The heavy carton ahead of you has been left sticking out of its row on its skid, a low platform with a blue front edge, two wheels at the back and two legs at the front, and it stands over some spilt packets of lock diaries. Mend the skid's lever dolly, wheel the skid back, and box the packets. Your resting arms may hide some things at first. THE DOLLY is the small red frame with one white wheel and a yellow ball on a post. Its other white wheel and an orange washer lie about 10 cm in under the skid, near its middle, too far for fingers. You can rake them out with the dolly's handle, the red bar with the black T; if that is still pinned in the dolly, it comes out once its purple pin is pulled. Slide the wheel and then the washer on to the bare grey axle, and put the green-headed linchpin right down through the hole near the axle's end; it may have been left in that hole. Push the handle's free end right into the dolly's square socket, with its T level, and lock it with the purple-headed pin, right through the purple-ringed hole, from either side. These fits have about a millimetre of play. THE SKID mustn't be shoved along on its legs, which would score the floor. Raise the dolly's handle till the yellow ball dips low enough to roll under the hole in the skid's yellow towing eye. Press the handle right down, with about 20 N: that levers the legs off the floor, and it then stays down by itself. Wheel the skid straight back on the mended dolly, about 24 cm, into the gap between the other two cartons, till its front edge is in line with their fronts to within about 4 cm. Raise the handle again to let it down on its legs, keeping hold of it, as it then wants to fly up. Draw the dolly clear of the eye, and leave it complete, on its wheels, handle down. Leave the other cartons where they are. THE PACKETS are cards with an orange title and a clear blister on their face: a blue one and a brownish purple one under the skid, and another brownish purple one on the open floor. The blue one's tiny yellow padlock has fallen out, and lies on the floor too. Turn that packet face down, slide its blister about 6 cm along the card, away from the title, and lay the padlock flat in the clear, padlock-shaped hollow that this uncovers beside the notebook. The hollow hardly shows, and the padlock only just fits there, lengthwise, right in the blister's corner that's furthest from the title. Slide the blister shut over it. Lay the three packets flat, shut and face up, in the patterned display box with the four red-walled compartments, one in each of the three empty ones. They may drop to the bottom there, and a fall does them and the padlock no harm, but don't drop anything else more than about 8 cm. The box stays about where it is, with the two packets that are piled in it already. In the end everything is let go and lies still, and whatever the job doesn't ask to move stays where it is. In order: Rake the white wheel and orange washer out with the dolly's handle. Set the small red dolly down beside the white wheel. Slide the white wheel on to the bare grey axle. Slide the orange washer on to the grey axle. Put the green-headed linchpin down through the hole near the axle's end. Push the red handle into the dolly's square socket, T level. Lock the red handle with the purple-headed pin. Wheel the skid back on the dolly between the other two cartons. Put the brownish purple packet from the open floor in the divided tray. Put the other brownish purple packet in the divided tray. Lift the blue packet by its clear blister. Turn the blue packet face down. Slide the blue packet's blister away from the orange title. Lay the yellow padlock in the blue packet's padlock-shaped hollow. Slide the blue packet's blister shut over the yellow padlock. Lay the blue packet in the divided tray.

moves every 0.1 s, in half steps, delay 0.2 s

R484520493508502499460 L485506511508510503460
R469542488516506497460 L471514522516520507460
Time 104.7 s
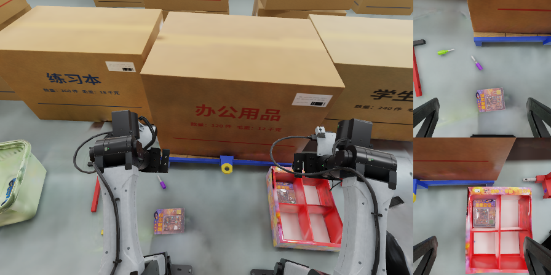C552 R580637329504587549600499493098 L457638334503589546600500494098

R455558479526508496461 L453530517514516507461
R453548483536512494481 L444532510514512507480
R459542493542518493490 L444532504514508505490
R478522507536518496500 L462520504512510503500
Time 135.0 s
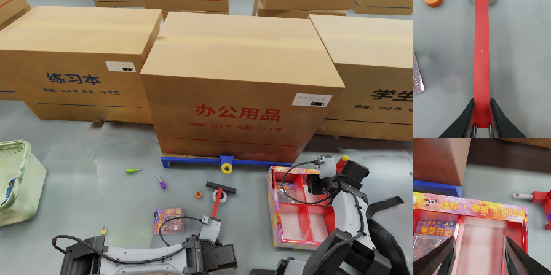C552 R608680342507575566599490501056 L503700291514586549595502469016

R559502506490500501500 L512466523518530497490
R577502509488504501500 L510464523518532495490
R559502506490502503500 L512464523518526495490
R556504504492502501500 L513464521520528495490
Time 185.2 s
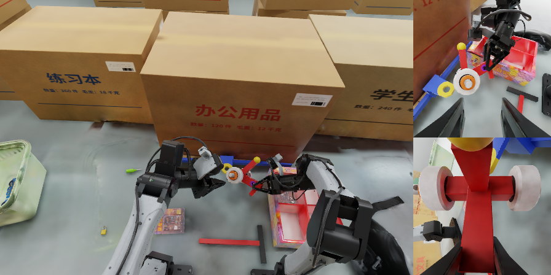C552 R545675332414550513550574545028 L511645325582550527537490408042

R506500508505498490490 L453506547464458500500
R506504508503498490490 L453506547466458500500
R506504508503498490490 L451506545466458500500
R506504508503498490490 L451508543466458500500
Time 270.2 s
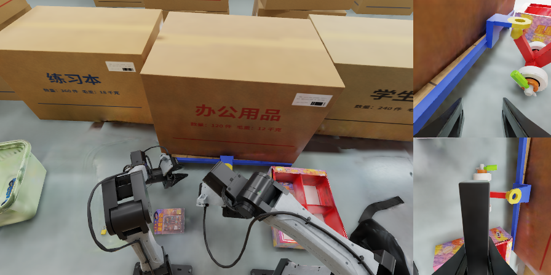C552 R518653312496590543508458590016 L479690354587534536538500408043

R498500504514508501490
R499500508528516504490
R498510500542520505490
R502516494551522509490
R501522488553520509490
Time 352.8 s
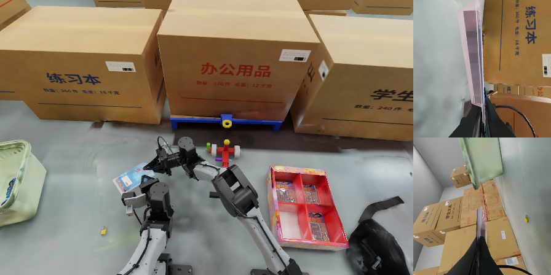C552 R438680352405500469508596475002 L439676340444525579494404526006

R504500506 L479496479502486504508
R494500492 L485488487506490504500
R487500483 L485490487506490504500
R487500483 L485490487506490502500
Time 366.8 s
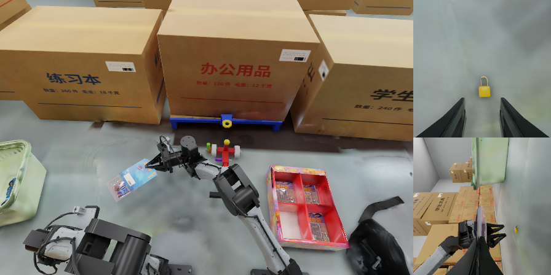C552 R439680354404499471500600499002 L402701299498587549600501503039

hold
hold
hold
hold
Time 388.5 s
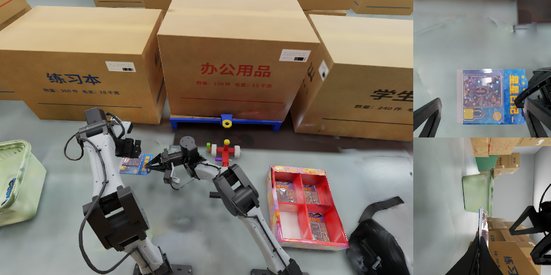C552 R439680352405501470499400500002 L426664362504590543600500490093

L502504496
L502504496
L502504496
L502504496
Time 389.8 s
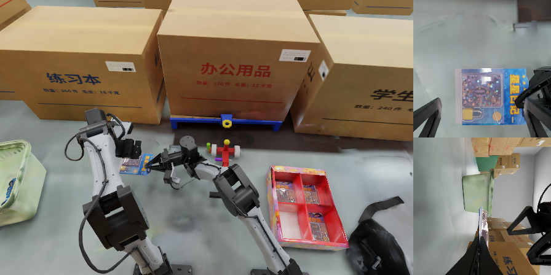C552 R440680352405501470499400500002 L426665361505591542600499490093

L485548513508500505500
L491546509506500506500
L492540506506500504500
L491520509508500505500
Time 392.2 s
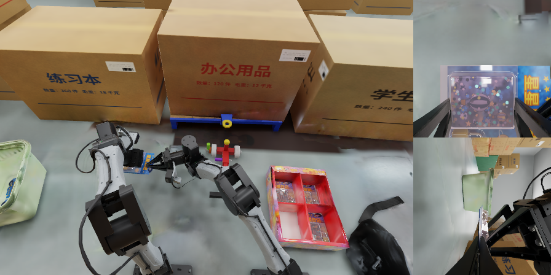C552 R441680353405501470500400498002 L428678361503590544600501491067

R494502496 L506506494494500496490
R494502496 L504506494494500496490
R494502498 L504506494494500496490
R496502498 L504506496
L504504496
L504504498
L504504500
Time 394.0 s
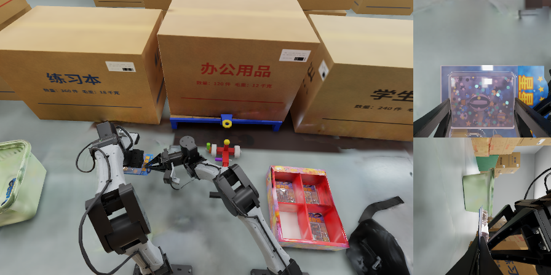C552 R439680352405501470499400501006 L428679360504591541600500491067

R504506500 L494496504
R504506500 L496494504
R504506500 L496496502
R504504500 L496496502
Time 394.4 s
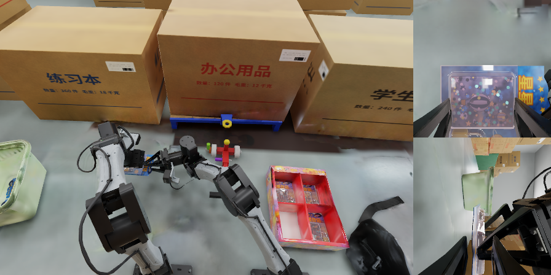C552 R439679352404501471499400500030 L429679360504592540600499491067

R524504504500496500500 L496496502
R543502507502496502500 L496496504
R540502505 L496496502
R545506511 L494496502
R543510513 L494496502
R539514510494498496500 L494498502
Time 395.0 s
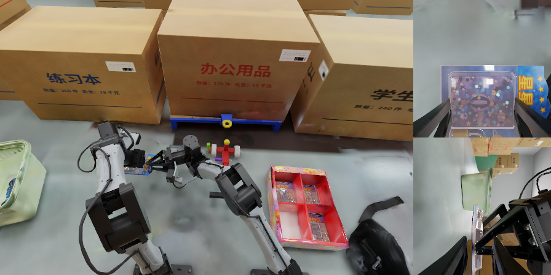C552 R443678353404500470501400498030 L430679360506591541600498491067

R535516508494498494500 L496498500
R528514506494498494500 L496498500
R526514504494498496500
R524518504492498497500
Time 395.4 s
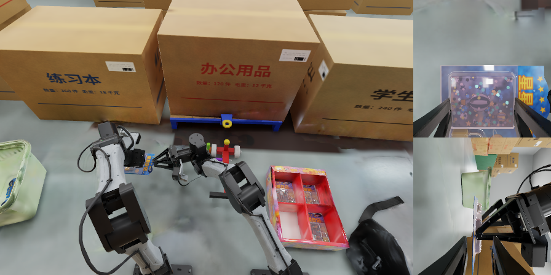C552 R448677356404500471501400497030 L430679361506591541600498490067

R526522504492498495500
R526520506490500495500
R520520503492500495500
R514516501492498495500
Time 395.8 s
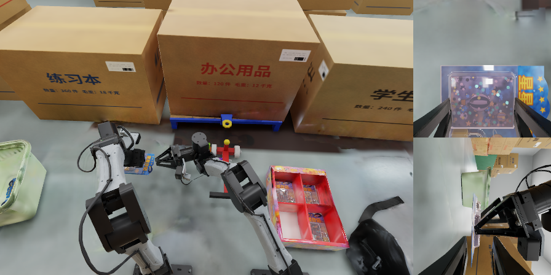C552 R451678356404500471501400497030 L429679361505591541600499491067

R510516499492498497500
R508516499492498497500
R508516499492498497500
R508518499492498495500
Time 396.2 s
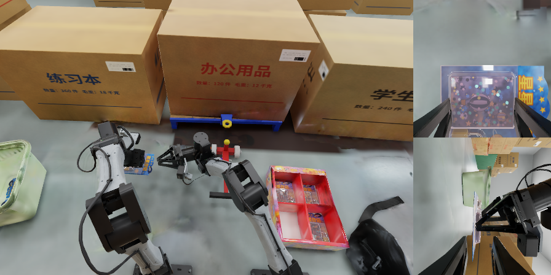C552 R452677357404500471501400497030 L429679361505591541600499491067

R506518500492498495500
R506516502492500497500
R504512502
R502510500
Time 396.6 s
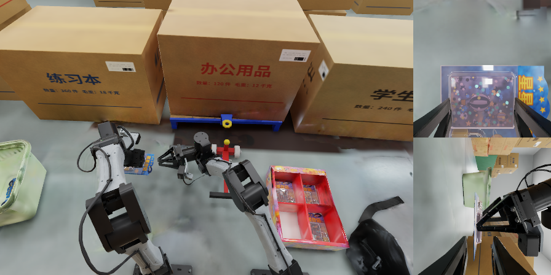C552 R453678357404500470500400499030 L429679361505591541600499491067

R500508500
R498506500
R498506500
R498506500
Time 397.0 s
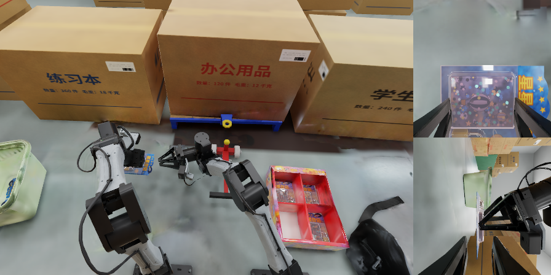C552 R453679357404501471499400500030 L429679361505591541600499491067

R498508500
R498508500
R498508500
R498508500
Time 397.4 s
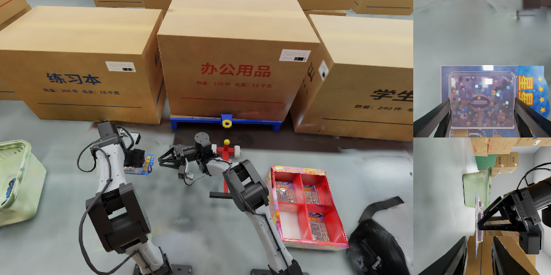C552 R453678357404500471500400500030 L429679361505591541600499491067

R498508500
R498492500494500494500
R500474498488500493500
R512446505492502495500
R523412513500504498500
R533382518506506504500
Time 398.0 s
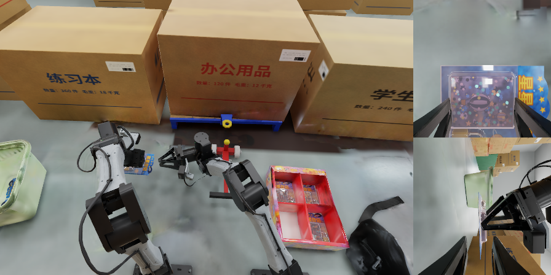C552 R453680357404502471496400506030 L429679361505591541600499491067

R531388516510506505500
R546408523512508505500
R558432528508510503500
R573442537508512503500
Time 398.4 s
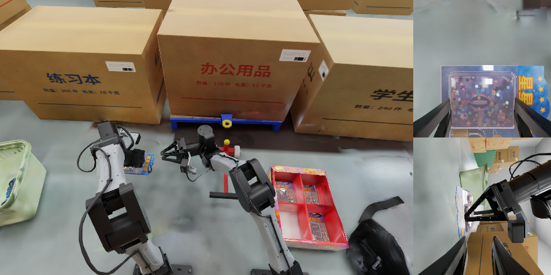C552 R458668360403501474497400504030 L429679361505591541600499491067

R562448528508510503500
R564448528510512503500 L522498497504508502490
R564448524510512503500 L544496493506516502490
R572448527510512503500 L561496488508522499490
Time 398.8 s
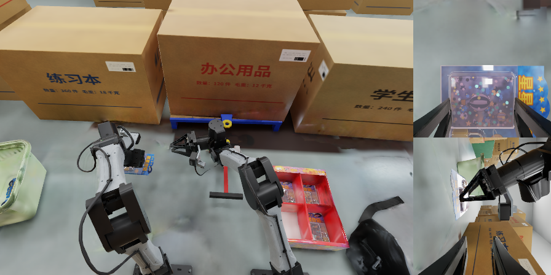C552 R468666368402501482498400504030 L429679361505591541600499490067

R560450522510510503500 L556500492506520500490
R566452524510512503500 L563506488506520498490
R568454522510512501500 L573510479504522496490
R574452523510512501500 L588512470502524494490
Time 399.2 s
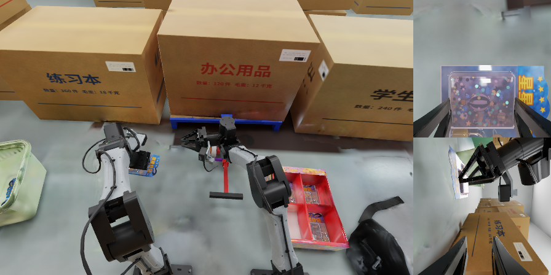C552 R478665373401501490498400505030 L437677359507589544598502482067

R561450518510510503500 L573506479504520496490
R565454518510512501500 L571506479504520496490
R569458514508512501500 L575510477504520496490
R579456517508514501500 L588512472502522494490
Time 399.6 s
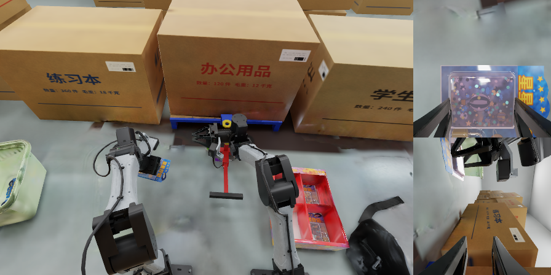C552 R488664378400501497499400504030 L447677355512589544596501472067

R565454512510510501500 L571510477502518494490
R567452512510512501500 L569508480502516494490
R569452508510512501500 L573512477502516494490
R577452509510514501500 L586514472502520494490
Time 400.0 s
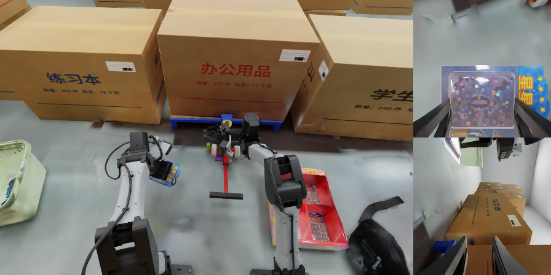C552 R501663383400501506499400505030 L460677351518588544592502460067

R563452506510510501500 L569512478502514496490
R569454506510512499500 L565508480502512496490
R570456502510512499500 L569510480502514496490
R580456501508514499500 L583512475502518496490
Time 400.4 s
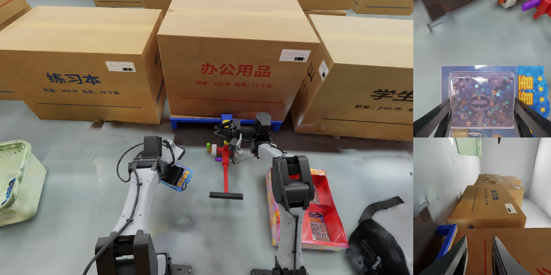C552 R510662386401501513499400504030 L471677347523587544587502451067

R564458500510510499500 L563512478500512496490
R566458500510512499500 L559512480502510496490
R568460496510512499500 L563512482502512498490
R578458495510514499500 L577512477502516498490
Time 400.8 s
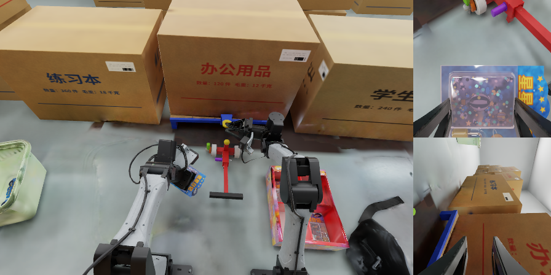C552 R524661389402501522500400504030 L483677343530585543581501441067

R564454494510510499500 L563510482502512498490
R568454492510512497500 L559510482502510498490
R567454488508512497500 L563512480502512498490
R577456485508514497500 L577512477504516500490
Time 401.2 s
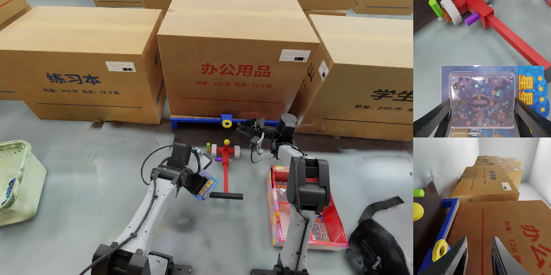C552 R534660390404501529500400504030 L494677339535584541574502433067

R563460488508512497500 L563512482502512500490
R567466486508512497500 L559510484502512500490
R567468482508512497500 L563512484504514498490
R575466479508514497500 L575512481504518498490
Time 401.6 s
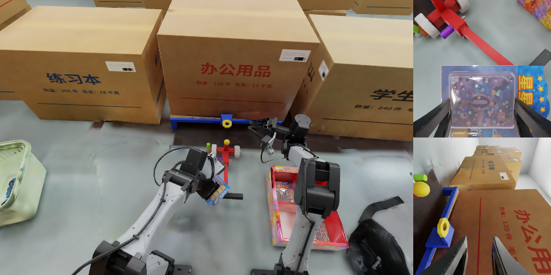C552 R548658390407501537500400504030 L507677335540583538565503424067

R563462482510512497500 L565514484502514500490
R565458480510512497500 L565518484500514500490
R565458476510512497500 L569518486500514502490
R572458471508514497500 L583514483502518500490
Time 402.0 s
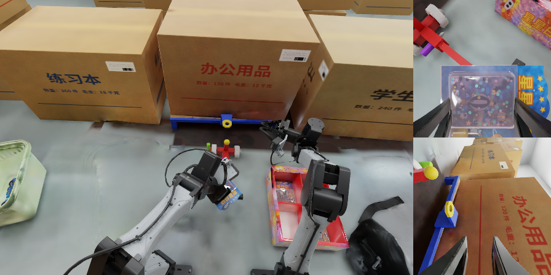C552 R558659389410501544501400504030 L517676331545582536556505418067

R560458474508512495500 L570508492504514500490
R562458472508514495500 L572502495506514498490
R560460470508514495500 L578500493506516498490
R570466465508514495500 L591502484506520498490
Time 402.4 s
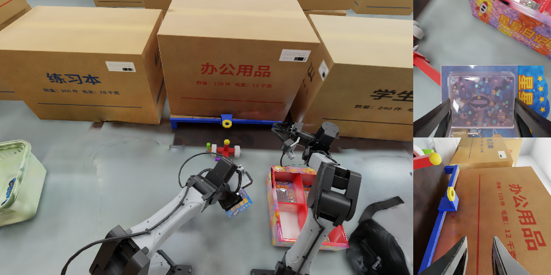C552 R570657387414501552501400504030 L527678325548582530546506411067

R558468470508512495500 L573504489504516498490
R560468468508512495500 L571504489504516498490
R558466462508514495500 L575504489504518498490
R565462458508516495500 L591504482506522498490
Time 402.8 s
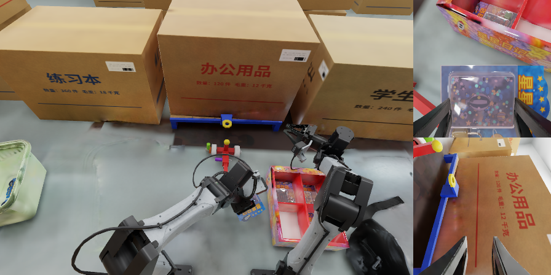C552 R582656384419501559502400504030 L539678321552582526535507407067

R552462463508512495500 L575506483504520500490
R556460462508512494500 L573508485504520500490
R555464458506514496500 L577508485504520500490
R563466450506516496500 L591510478504524500490
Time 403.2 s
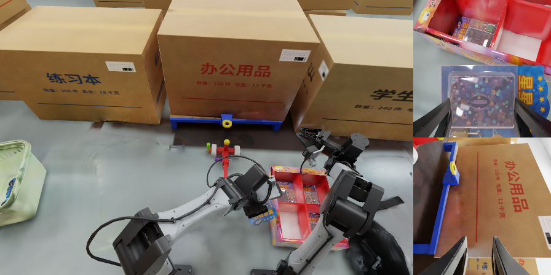C552 R594656379426501567502400503030 L551678317555581520523509403067

R549468457506512496500 L575512479504520500490
R549466457506512496500 L573512479504520500490
R549466453506514494500 L577512479504520500490
R557464446506516494500 L591512476504524500490
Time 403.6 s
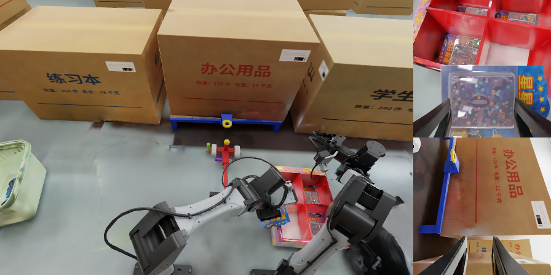C552 R605655373432501574502400503030 L561678313557581516513511401067

R545466453506514494500 L573516477502520500490
R545468451506514494500 L571518477500520502490
R543474447504514496500 L575518477500520502490
R550472441504516494500 L590516472502524500490
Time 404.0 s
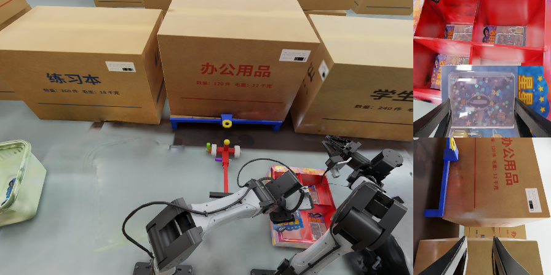C552 R614653367439501579502400502030 L572677310559580512503513401067

R541470451506514494500 L570522469500522502490
R543470451505516492500 L539526477498514504490
R543476449505516492500 L513526491496506504490
R552476443505520492500 L508524495496502504490
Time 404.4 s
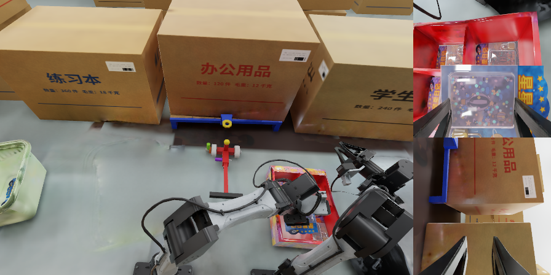C552 R625653359448501585502400502030 L584676306561578508493515401067

R545476451505518492500 L508522497
R541496477505516492500 L508524497
R536516506505514492500 L508522499
R535532518504514494500 L508520497
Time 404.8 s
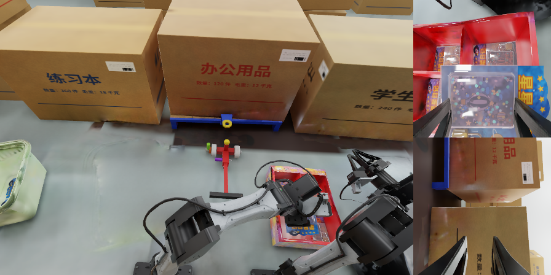C552 R634653351457501590501400501030 L584677306561579507492515401067

R530546530502510498500 L506514498
R520540537500506498500 L504504498
R509522540
R504508538504502494500 L502496500
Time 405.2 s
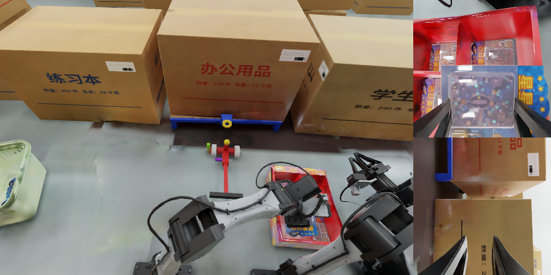C552 R637660353460501592501400501030 L584680306560580506492514401067

R504508532504502494500
R506510526
R505506522
R505502522502502496500
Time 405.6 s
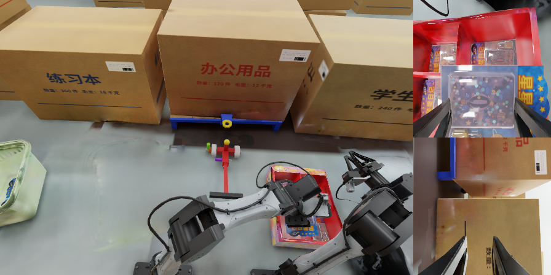C552 R637664358460501592501400501030 L585679306560580506492514401067

R505500522
R505504522
R503504518
R505502514
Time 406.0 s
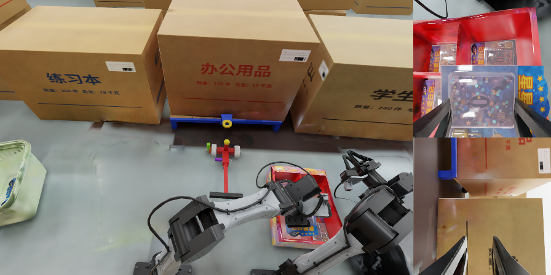C552 R637666360460501592501400502030 L585679306560580506492514401067

R505496512
R505492510
R505492510
R505492510
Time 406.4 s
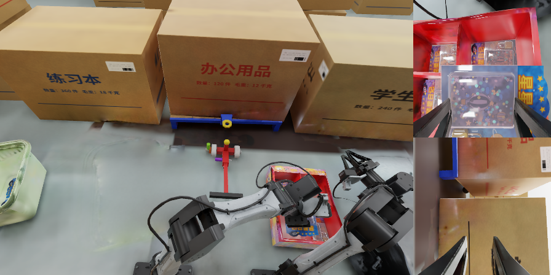C552 R637667361460501592502400502030 L585679306560580506492514401067

R503494508
R502500504
R500502502
hold
